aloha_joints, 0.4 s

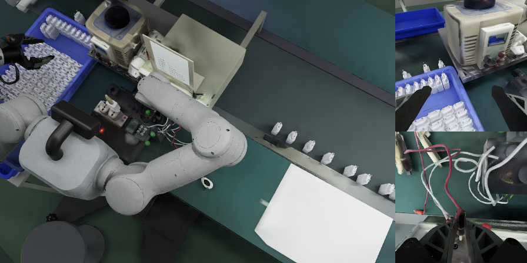R joints -143 56 140 -128 2 -5 68, 312 -125 190, 15 -17 -97, 4 99 -16, 11. L joints 133 -64 -166 -130 -17 49 -80, 257 399 283, 74 -31 -60, -39 -92 -1, 82. Camera 16 -393 1364, 23 13 -96, 51 -86 0
[2.321, -1.112, -2.890, -2.261, -0.292, 0.855, -1.390, 1.00, -2.491, 0.982, 2.435, -2.229, 0.035, -0.092, 1.184, 0.13]

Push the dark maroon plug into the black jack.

[2.321, -1.112, -2.890, -2.261, -0.292, 0.855, -1.390, 1.00, -2.493, 1.054, 2.439, -2.205, 0.063, -0.080, 1.242, 0.00]
